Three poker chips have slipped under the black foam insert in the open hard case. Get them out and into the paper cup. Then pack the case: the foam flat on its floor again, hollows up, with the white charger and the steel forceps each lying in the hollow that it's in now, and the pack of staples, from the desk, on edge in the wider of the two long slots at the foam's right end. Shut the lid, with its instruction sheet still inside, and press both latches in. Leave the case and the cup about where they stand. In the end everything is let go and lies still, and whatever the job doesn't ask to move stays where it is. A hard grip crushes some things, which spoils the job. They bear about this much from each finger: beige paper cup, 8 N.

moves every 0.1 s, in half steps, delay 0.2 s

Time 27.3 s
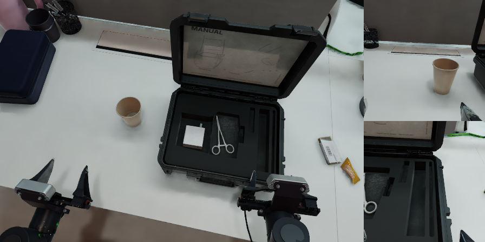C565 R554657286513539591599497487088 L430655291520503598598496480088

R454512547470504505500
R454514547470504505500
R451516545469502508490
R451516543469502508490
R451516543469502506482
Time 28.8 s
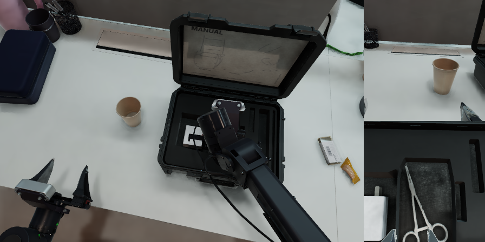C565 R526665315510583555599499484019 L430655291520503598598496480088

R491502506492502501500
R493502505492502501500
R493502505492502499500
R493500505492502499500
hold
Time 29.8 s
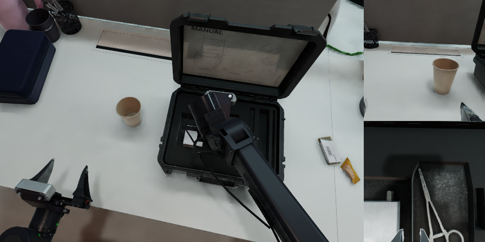C565 R523666319509588547599498484018 L430655291520503598598496480088

R502498498
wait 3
R497520507
R494538513
R494538513
R497534509
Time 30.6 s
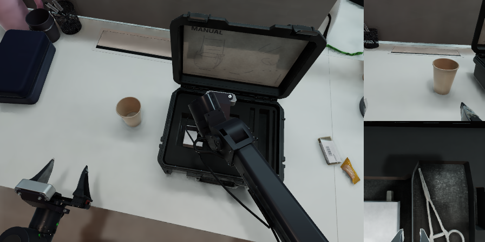C565 R523667319509588547599498484018 L430655291520503598598496480088

R499528506
R499528506
R499522506
R501520506
R503518504
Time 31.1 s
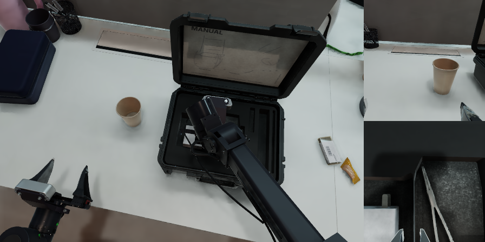C565 R522675320509588547599498484018 L430655291520503598598496480088

R502520502
R500520502
R501520504
R501514504
R500508502502498500482
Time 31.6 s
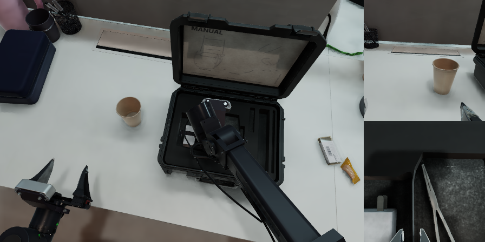C565 R522679320509588547599498483018 L430655291520503598598496480088

R502506502502498500482
R502502502500500500495
hold
hold
hold
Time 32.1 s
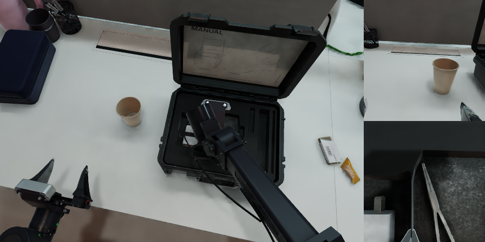C565 R522680320509588547599499483001 L430655291520503598598496480088

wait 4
R500486500
R500472500
R500452500
R499434504
R499424506506500501500
R499424506506500501500
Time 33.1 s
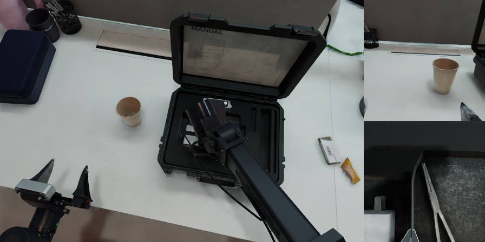C565 R522675320510589545599497484001 L430655291520503598598496480088

R499424504
R498426502
R498428500
R498430500
R500454500
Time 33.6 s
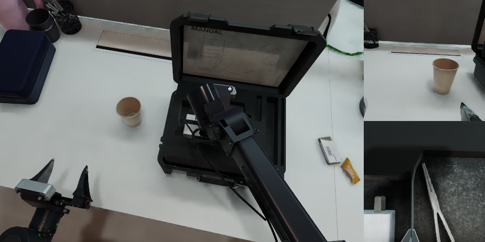C565 R522659321509588546599498484001 L430655291520503598598496480088

R502478500
R500490502
R499490504
R497484507506500501500
R497484507506500501500
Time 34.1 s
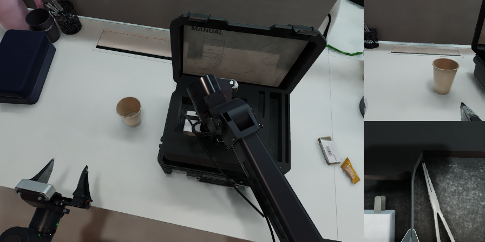C565 R522655320510589545599497484001 L430655291520503598598496480088

R497486507506500501500
R499492504
R500494502
R500496500
R502496500
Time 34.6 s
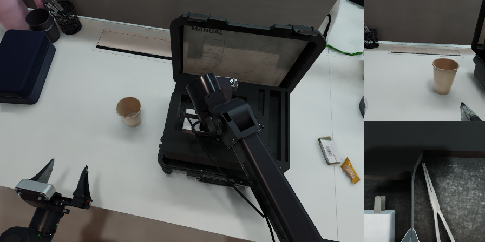C565 R522654321509588547599498484001 L430655291520503598598496480088

R500494500
hold
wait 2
R526496487 L516500509492508503490
R550496473500504500500 L531500517485516505490
R563494468 L542492521485522507485
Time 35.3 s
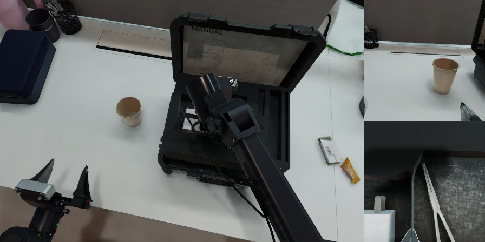C565 R522653320509588547599498484001 L430656291520504598598496480086

R564494474 L544488521487524506490
R560498473500502502500 L544490521485524509489
R556500470 L544490521485526509493
R556502470499502504500 L544492521486526511493
R556502472 L544496521484524511495
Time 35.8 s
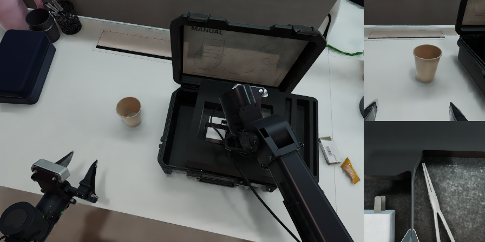C565 R539651311512587547598497480001 L440656297536522590593497463064

R558502471 L542498519484524513500
R556502470500500502500 L542500519484524513500
R556502470500502502500 L544502519484524513500
R556502472 L544500517484524513500
R556502472 L542500517484524513500
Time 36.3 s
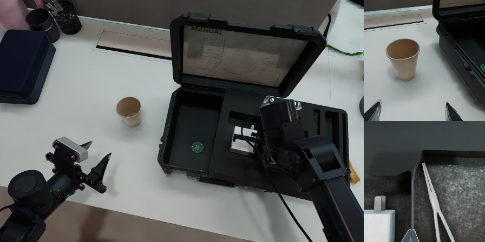C565 R555649303513587547597497477001 L450656302548539578585499448060

R556502472499500504500 L542500517482526515500
R556502472 L541500515482526515500
R554504472499500504500 L543502513484526515500
R554504472 L543504513484524515500
R554504472499500504500 L541502515484524515500
